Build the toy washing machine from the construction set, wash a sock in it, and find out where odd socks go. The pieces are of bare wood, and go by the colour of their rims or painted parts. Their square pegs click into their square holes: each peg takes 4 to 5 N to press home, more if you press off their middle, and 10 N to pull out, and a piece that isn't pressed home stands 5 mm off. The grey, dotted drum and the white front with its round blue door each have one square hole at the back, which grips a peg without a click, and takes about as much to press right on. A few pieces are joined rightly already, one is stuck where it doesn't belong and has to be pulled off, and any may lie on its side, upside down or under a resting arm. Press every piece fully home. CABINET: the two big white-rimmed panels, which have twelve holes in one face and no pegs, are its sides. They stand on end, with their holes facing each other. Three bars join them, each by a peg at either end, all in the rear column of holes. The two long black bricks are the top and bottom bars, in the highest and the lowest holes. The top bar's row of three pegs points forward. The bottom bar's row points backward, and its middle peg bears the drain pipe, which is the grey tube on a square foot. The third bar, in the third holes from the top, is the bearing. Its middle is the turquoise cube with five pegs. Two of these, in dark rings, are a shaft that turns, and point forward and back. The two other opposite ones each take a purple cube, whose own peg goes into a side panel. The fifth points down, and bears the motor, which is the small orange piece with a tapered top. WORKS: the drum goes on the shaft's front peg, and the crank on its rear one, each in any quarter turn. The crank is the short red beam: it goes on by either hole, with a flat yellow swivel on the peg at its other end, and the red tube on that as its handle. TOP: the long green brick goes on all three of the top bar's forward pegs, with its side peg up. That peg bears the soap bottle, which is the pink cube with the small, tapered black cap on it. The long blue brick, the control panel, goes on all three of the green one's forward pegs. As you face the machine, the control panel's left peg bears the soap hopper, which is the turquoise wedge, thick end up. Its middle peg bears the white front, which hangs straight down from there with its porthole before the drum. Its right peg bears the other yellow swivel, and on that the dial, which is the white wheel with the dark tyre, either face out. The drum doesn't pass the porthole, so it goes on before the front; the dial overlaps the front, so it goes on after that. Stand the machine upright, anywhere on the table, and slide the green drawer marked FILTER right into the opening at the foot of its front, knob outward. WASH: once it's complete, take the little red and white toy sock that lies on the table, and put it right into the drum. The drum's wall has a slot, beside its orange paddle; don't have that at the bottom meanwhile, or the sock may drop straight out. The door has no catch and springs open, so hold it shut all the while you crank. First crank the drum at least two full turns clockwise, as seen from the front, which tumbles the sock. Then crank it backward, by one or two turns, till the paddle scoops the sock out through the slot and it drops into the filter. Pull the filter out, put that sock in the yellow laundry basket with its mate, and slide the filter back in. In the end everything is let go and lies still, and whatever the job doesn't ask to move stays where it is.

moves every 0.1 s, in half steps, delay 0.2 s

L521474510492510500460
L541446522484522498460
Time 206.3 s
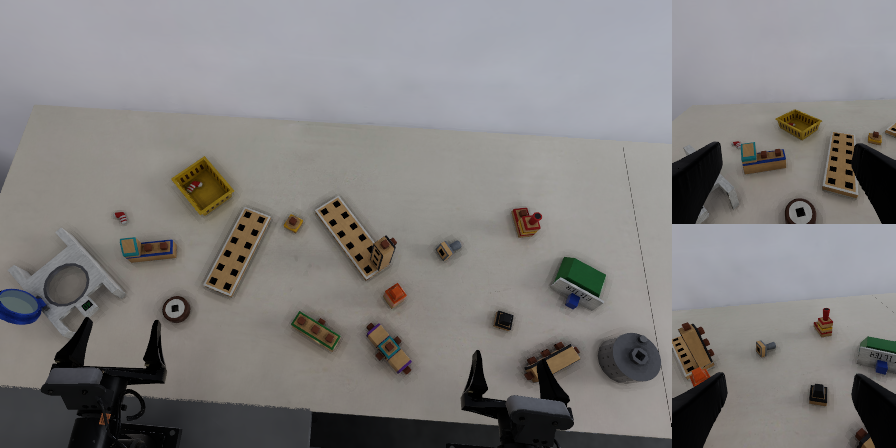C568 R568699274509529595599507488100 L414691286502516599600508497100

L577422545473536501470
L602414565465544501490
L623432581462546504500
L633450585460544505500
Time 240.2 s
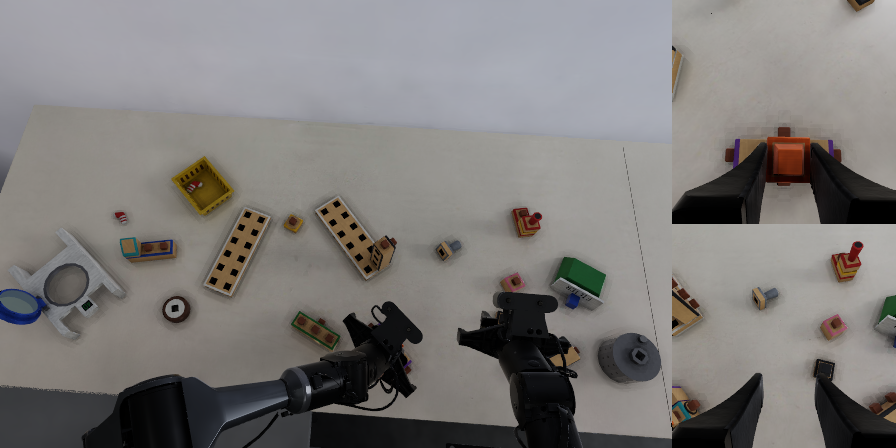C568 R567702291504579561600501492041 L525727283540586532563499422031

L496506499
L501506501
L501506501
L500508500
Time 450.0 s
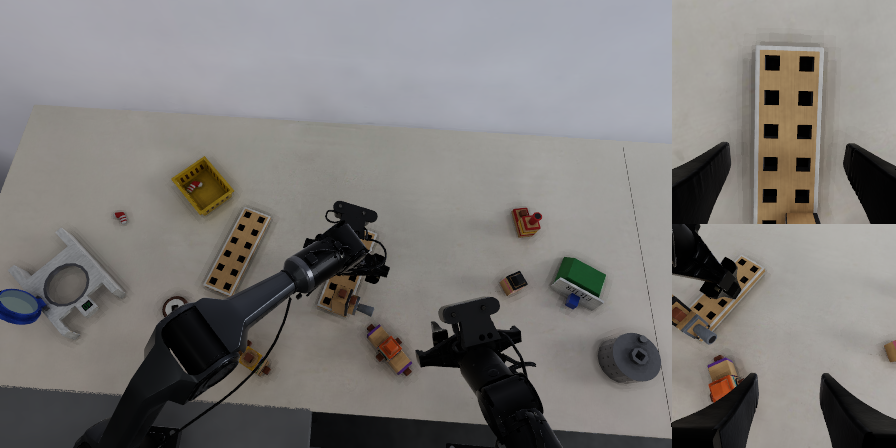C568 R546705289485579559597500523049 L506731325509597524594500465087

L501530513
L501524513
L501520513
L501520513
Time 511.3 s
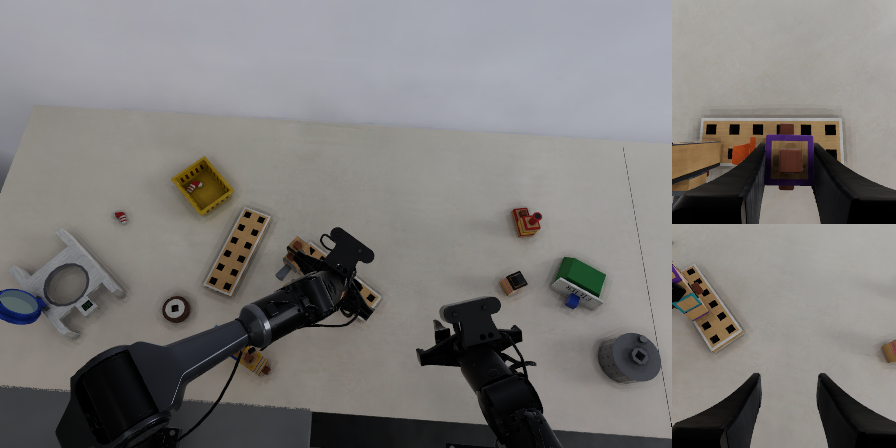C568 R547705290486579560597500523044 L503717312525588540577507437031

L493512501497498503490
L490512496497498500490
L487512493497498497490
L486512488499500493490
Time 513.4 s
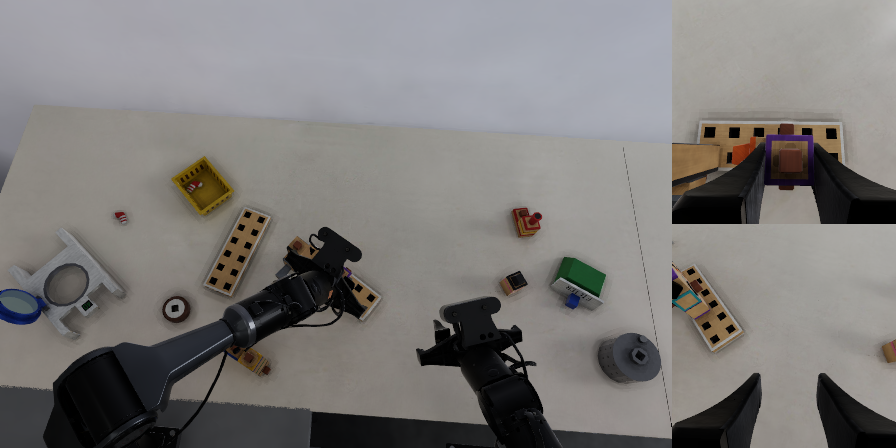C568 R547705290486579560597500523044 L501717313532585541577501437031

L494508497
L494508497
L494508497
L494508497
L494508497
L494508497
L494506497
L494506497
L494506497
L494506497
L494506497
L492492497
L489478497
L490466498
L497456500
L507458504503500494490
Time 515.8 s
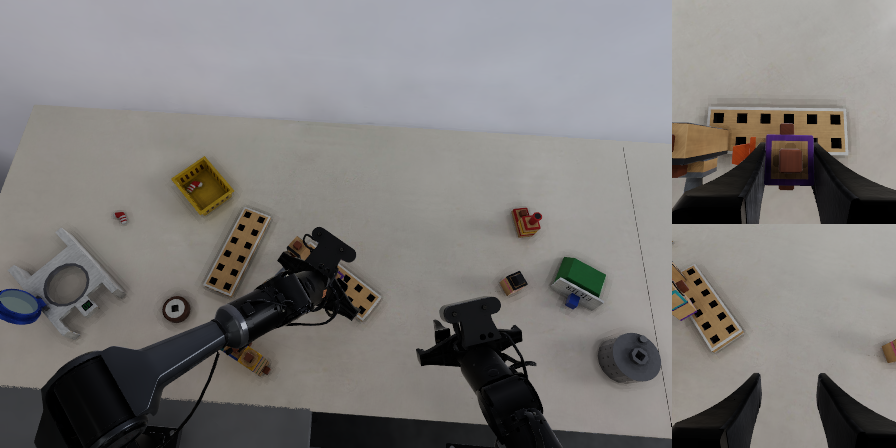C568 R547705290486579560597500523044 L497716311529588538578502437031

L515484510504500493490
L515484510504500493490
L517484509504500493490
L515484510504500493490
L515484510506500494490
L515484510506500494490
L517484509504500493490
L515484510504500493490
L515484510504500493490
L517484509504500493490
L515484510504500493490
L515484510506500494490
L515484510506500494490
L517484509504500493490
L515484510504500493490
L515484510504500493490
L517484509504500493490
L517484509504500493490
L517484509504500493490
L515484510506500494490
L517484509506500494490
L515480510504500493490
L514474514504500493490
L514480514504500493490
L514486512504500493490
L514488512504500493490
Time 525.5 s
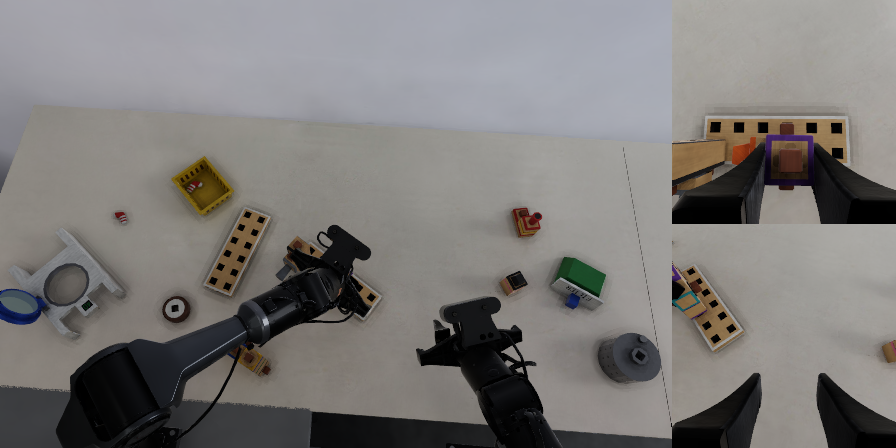C568 R547705289486579560597500523044 L501717313524589539577507437031

L506506492
L504504496
L503500503
L501500510
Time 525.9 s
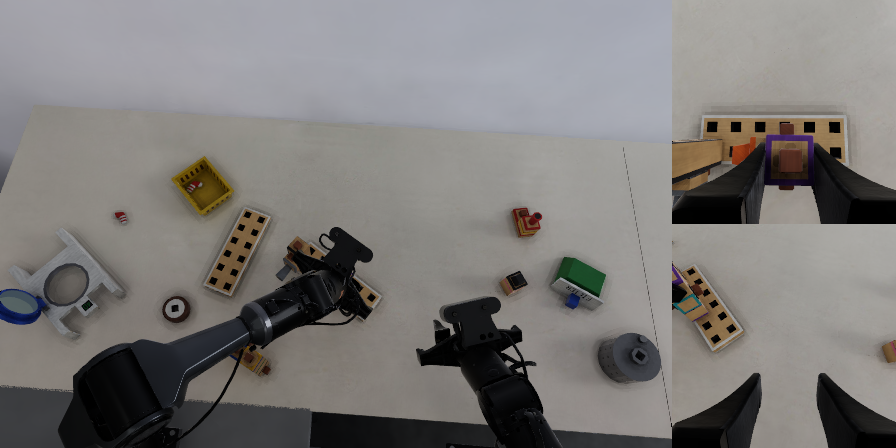C568 R547705289486579560597500523044 L502718312523589539577507437031

L501500510
L501500510
L499500504500500500490
L497500500500500497490
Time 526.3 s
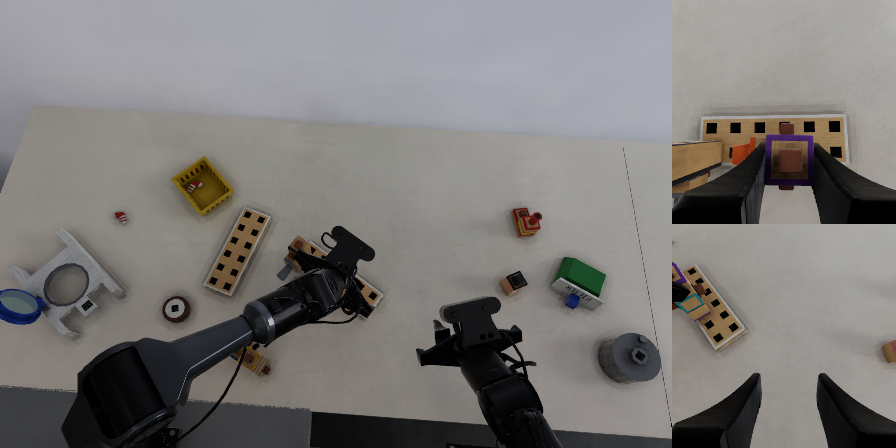C568 R547705289486579560597500523044 L503718313523589539577508437031

L494500497502500493490
L490500493502500490490
L487500496502500487490
L483500497500502489490
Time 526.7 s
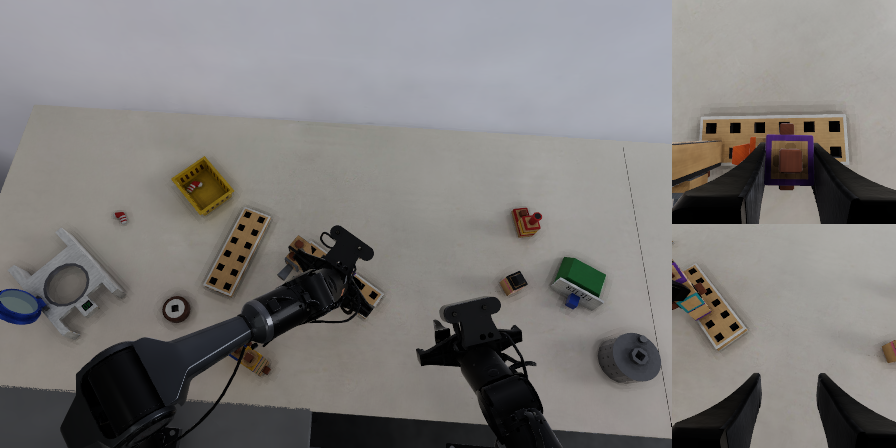C568 R547705289486579560597500523044 L502718313525589539577506437031

L486500500500502492490
L490498498
L493498498
L494498497
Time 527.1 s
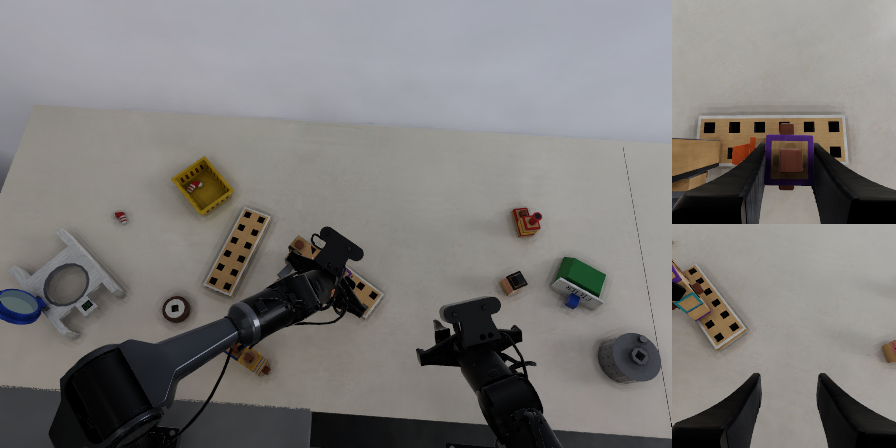C568 R547705289486579560597500523044 L501719313531587539578501437031

L493498498
L493498498
L493498498
L494498497
L493498498
L494498497
L493498498
L494498500
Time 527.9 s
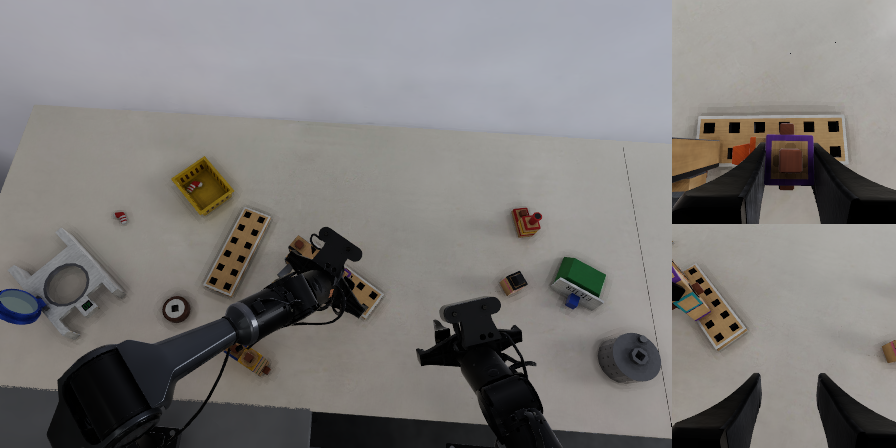C568 R547705289486579560597500523044 L501718313531586539577501437031

L494498500
L494498497
L496498499
L496498499
L494498497
L494498497
L496498499
L496498499
L496498499
L496498499
L496498499
L496498499
L496498499
L496500499
L496500499
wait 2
L490514496497498506490
L485526493494498508490
L480536488493496510490
L478542488493498513490
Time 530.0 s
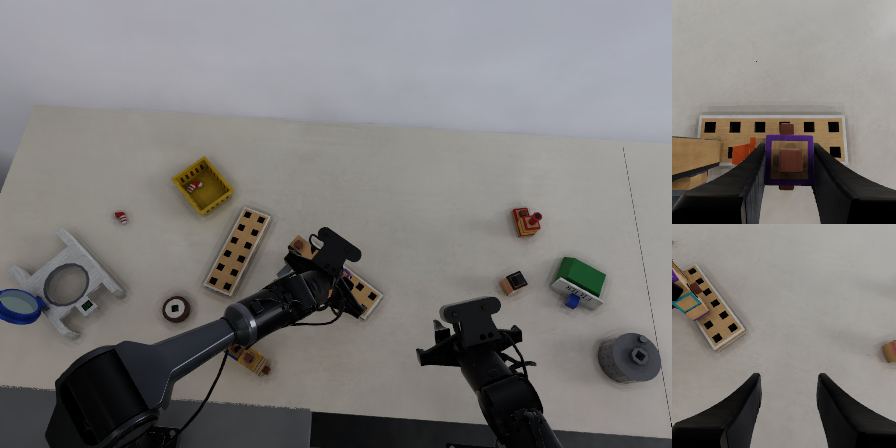C568 R547705289486579560597500523044 L500718312531587539577501437031

L473552484491496514490
L468560481488496517490
L469558483488498517490
L466564480487498518490
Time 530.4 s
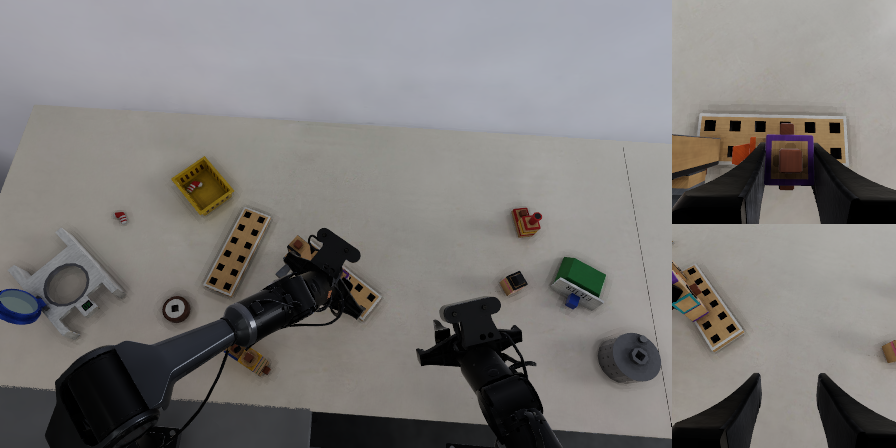C568 R547705289486579560597500523044 L500719312531587539578501437031

L464570477486498520490
L462574475484496521490
L462570475486496520490
L461572474484496521490
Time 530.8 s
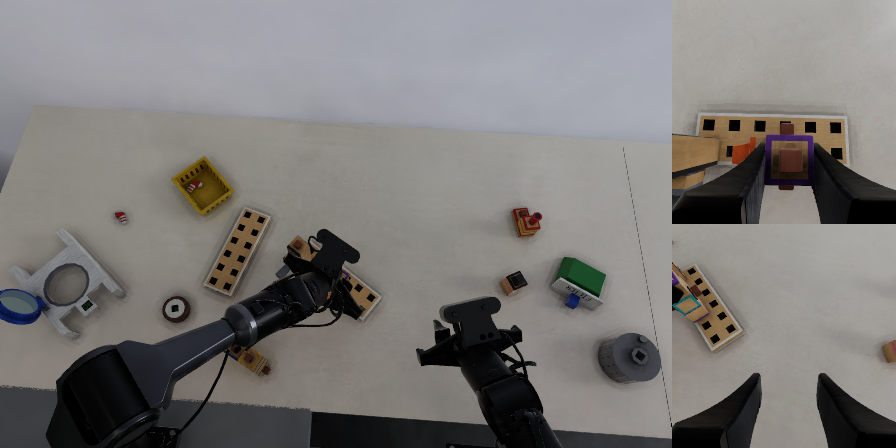C568 R547705289486579560597500523044 L500720312531587539578501437031

L458578474483496522490
L455582471484496524490
L454586470483496525490
L454586470483496525490
L455584471483498525490
L455584471483498525490
L455584471483498525490
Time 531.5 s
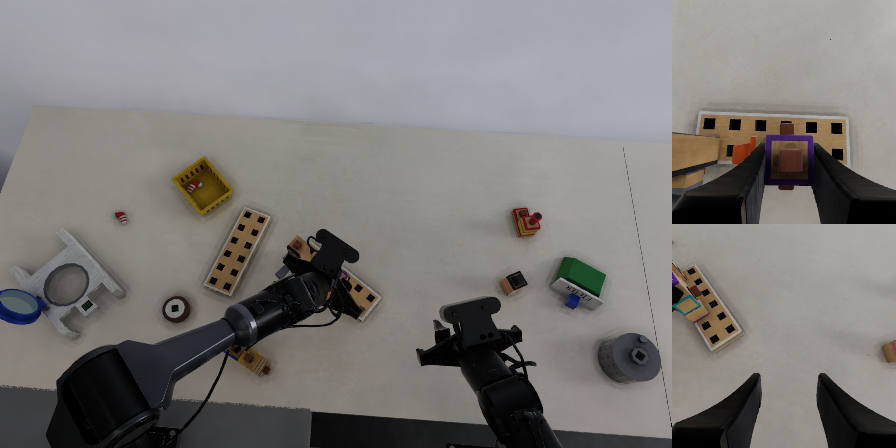C568 R547705289486579560597500523044 L500720312530587539578501438031

L455584471483498525490
L455584471483498525490
L454586470483498525490
L454586470483498525490
L455584471483498525490
L458582471483498525490
L478548486491500514490
L497514497499502504490
L503504503500502500490
L510494507503502497490
L507496507
L506498506
L507498504501500499520
L506498506501500499520
L507498504501500499516
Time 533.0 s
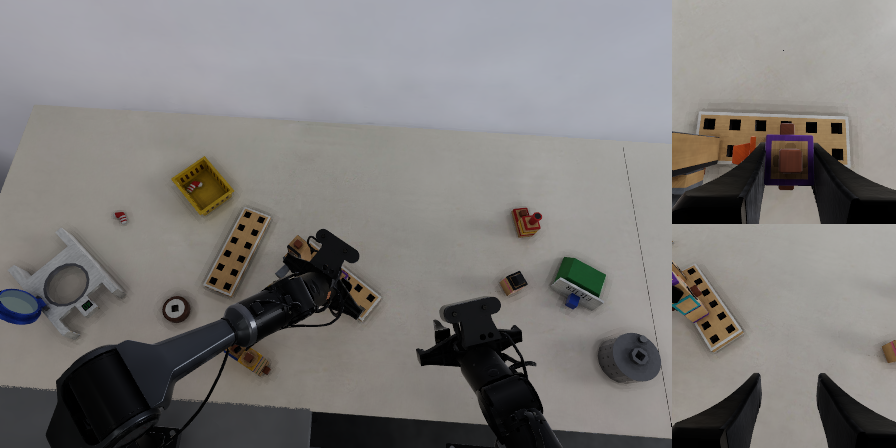C568 R547705289486579560597500523044 L500720312530587539578501438032

L507498504
L507498504
L507498504
L507498504
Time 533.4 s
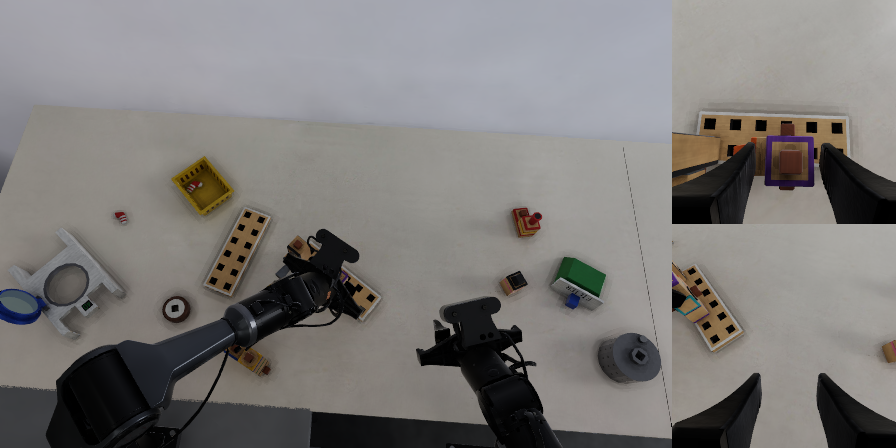C568 R547705289486579560597500523044 L500720312531587540578501438049

L504500504
L503502503
L501504501
L501504501
L501504501
L501504501
L501504501
L500506500
L500506500
L500504500
hold
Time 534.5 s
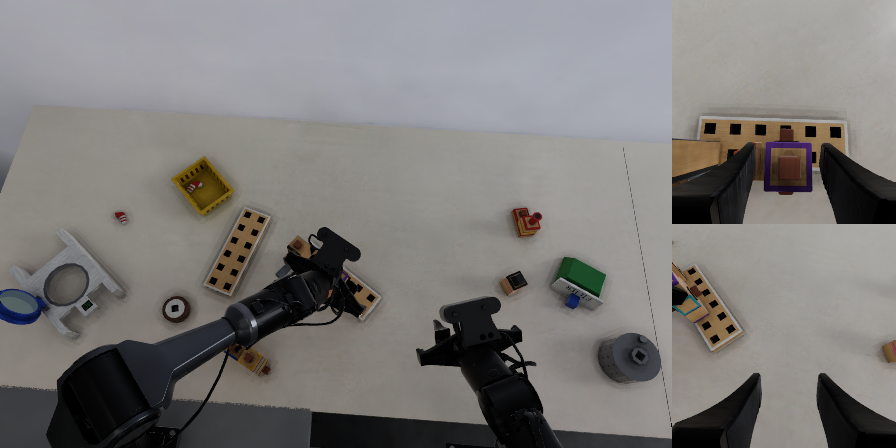C568 R547705289486579560597500523044 L500719313531586540578501438049

hold
L490474481500502500507
L481448463499502501507
L461412446496496501500
L449392436493490498500
L433424442480466494500
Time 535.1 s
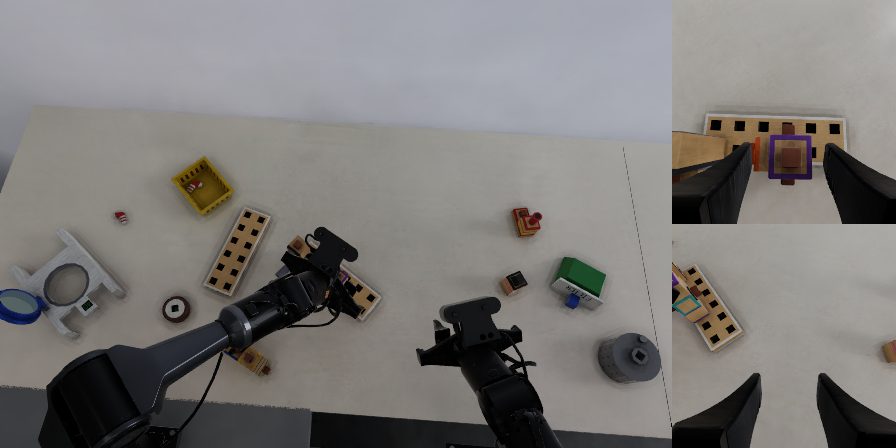C568 R547705289486579560597500523044 L498714311531586541578501438055

L420464455469444491500
L416498459461428488500
L417508458458422488500
L421508456461420488500
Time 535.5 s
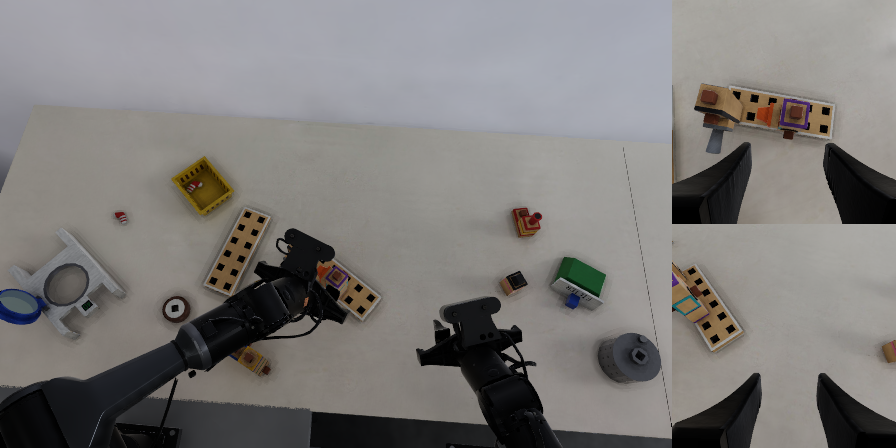C568 R547705289486579560597500523044 L489702304527588539588494453055

L426506455462420490500
L429508452463420491500
L431510452463420491500
L434512450465418492500
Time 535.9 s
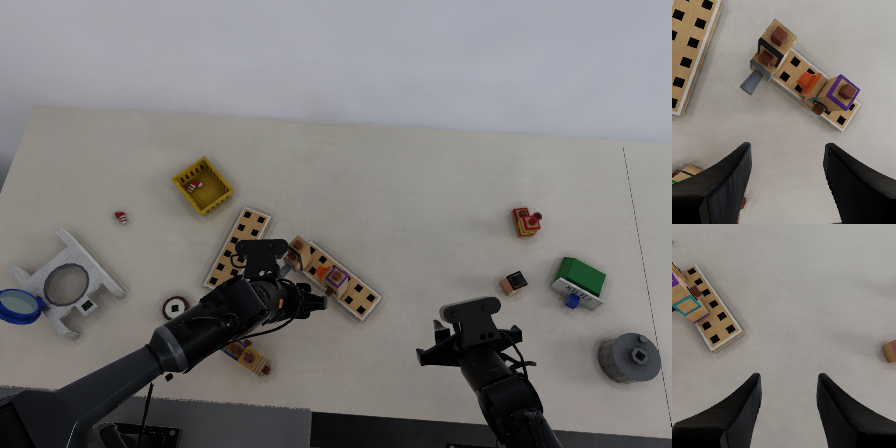C568 R547705289486579560597500523044 L477702299517594530598483497055

L436514448466418494500
L437518444466418497500
L437520441466418499500
L441520440467422501500
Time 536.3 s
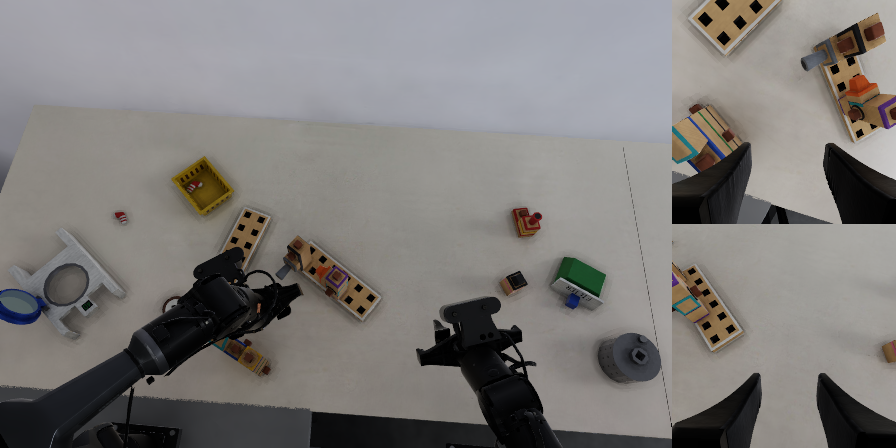C568 R547705289486579560597500523044 L467704293510597520588482543055

L444520440469424502500
L453544443473444507500
L457568447476462510500
L471554461483480508500
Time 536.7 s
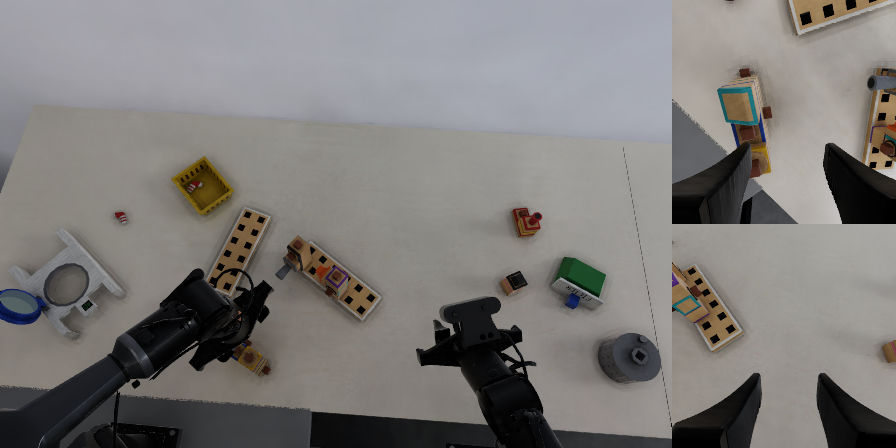C568 R547705289486579560597500523044 L459707285504600508563491578055

L486532480491490503500
L496512490496494501500
L497508491
L497508491
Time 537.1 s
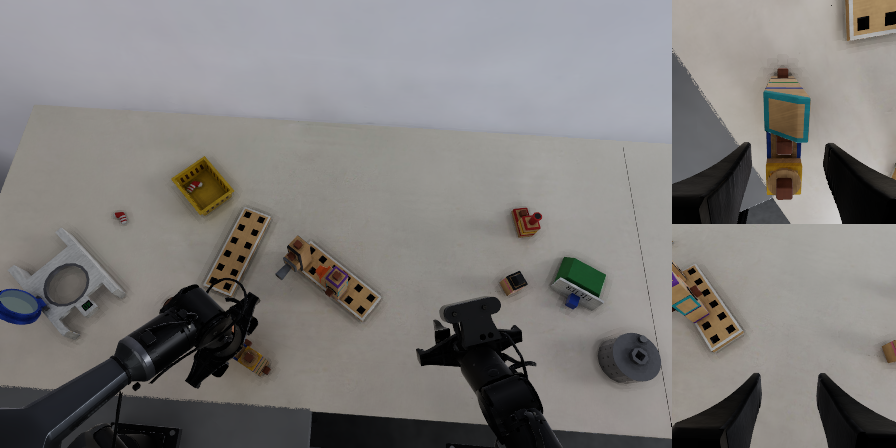C568 R547705289486579560597500523044 L454714280499600501554499584055

L497508491
L497508491
L497508491
L497508491
L496508490
L497506491
L499504493
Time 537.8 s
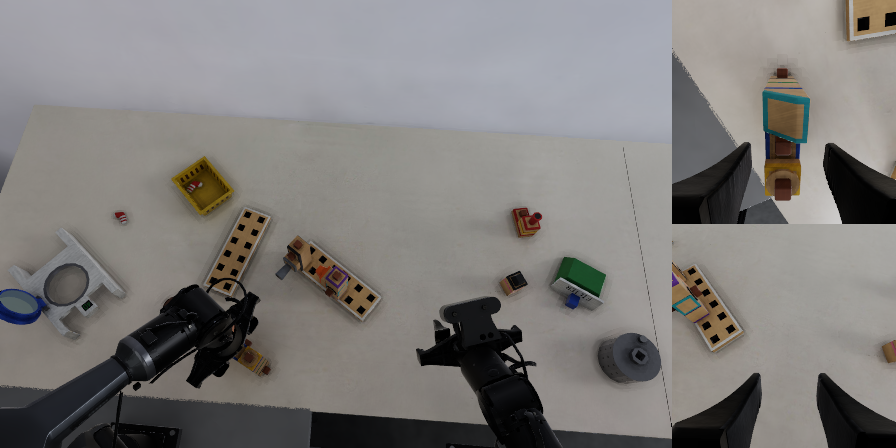C568 R547705289486579560597500523044 L454714280499600501553499585055

L500502494
L499502496
L499502496
L500502497
L499502496
L499502496
L500502497
L500502494
L500502494
L499502496
L499502496
L500502497
L500502497
L499522496
L499538496
L500542497
L503538497
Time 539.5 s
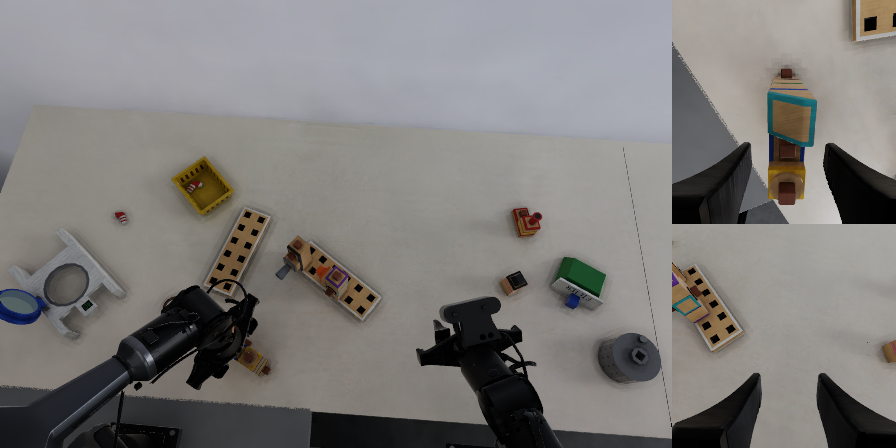C568 R547705289486579560597500523044 L454716280499600500552501585055

L503532497
L500524497
L500520497
L499518496
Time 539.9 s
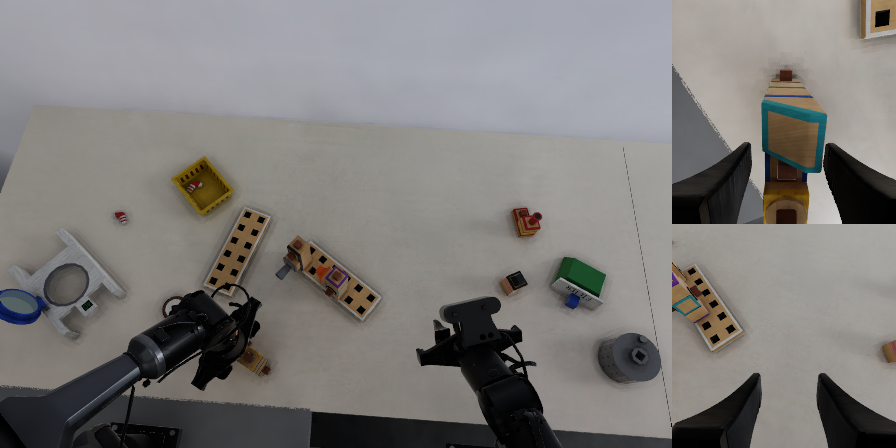C568 R547705289486579560597500523044 L454722280499600500552500585055

L500520494
L499518496
L500516497
L500516497
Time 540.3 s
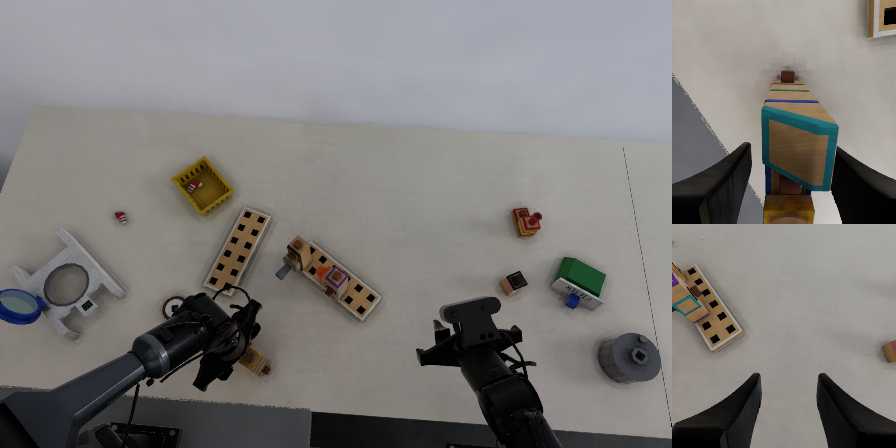C568 R547705289486579560597500523044 L454724280499600500552500585055

L500512494
L499508496
L499504496
L499502496
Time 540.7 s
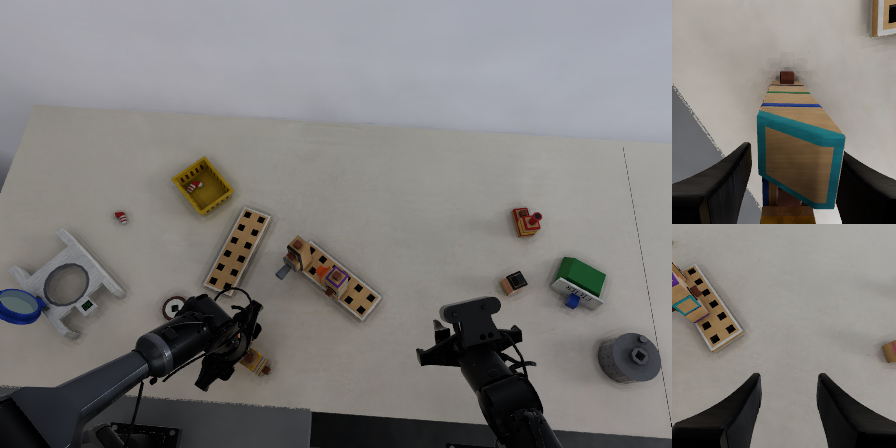C568 R547705289486579560597500523044 L454726280499600500552500585055

L500502494
L499502496
L499502496
L499502496
L500502494
L500502494
L499502496
L499502496
L499502496
L499502496
L499502496
L499502496
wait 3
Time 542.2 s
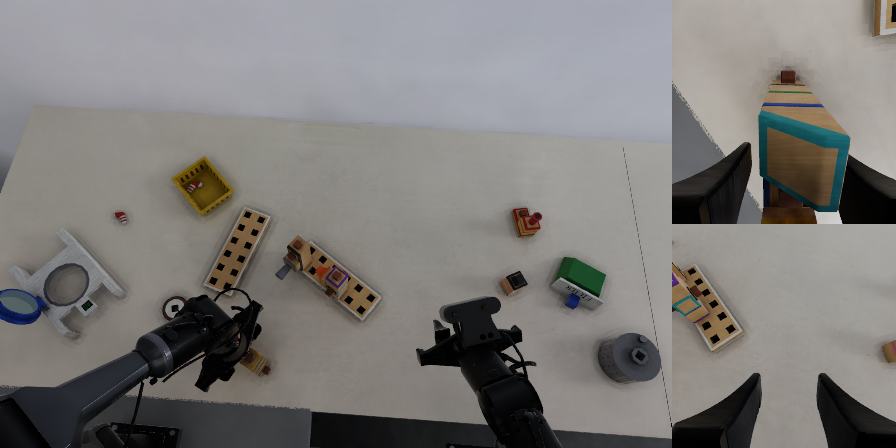C568 R547705289486579560597500523044 L454726280499600500552500585055

hold
L500500500500500500460
L500500500500500500460
L500500500500500500460
L500500500500500500470
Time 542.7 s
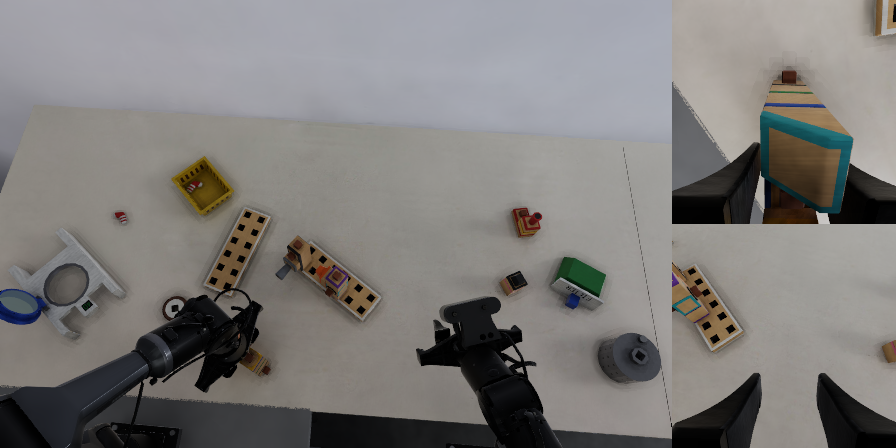C568 R547705289486579560597500523044 L454727279499600500552500585036

L500500500500500500470
L500500500500500500470
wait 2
R487486490508488500512 L501472501
R475472480516474499512 L503444503501498499490
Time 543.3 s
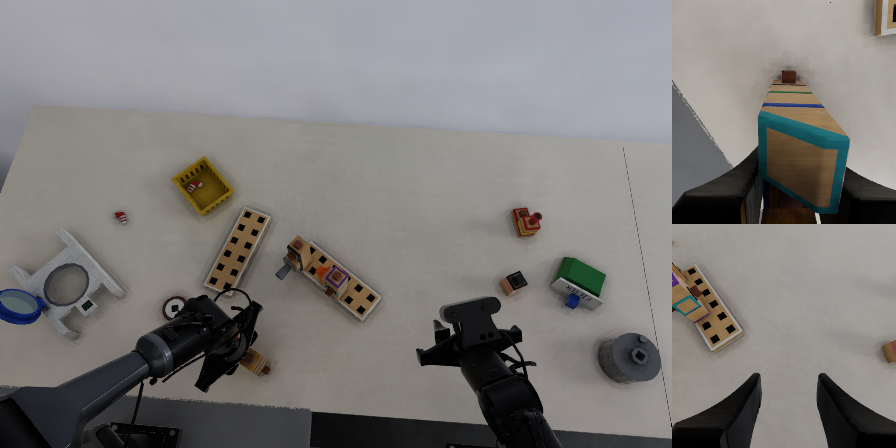C568 R547705289486579560597500523044 L454727280499600500552500585031

R455466465524458496506 L525428517506488486490
R441464454528446495500 L549420533509478472490
R424470451531438495500 L582424532506480458490
R413472451533432496500 L601426524502486448490
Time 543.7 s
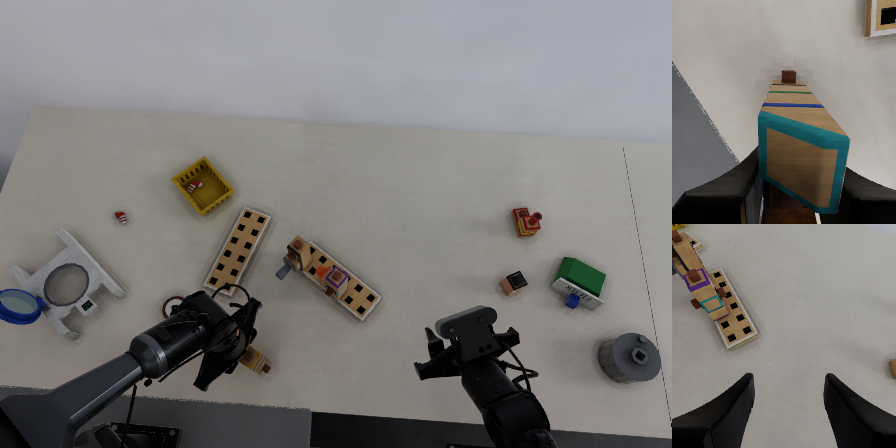C568 R542701286477573564593497537055 L456721280502600500549499587031

R402484448533430499500 L616426507497496442490
R395494443533430502500 L623426498495506438490
R388522439528432503500 L619428490495510441490
R385544439524434502500 L612432483497514445490
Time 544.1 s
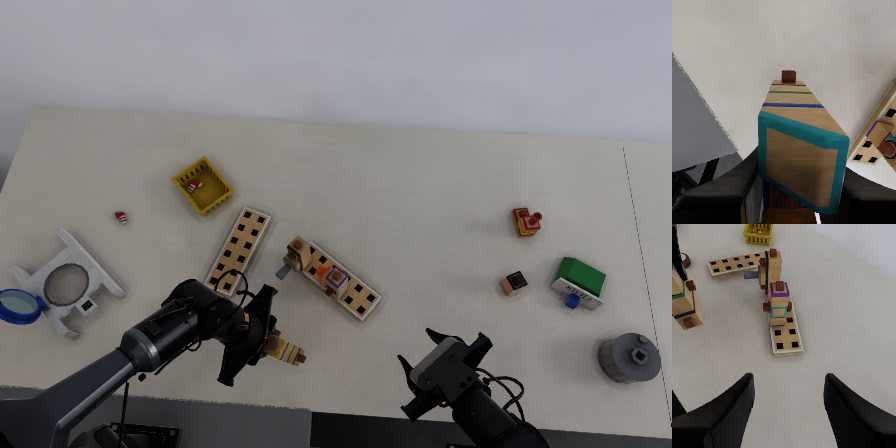C568 R528697277452562562572487568055 L471712281527596498540491591031

R393548476514454500500 L588450487499514453490
R401542513504474499500 L565466492502516459490
R436522526501490501500 L541478499505512473490
R463504516501494504500 L521486502504506485490
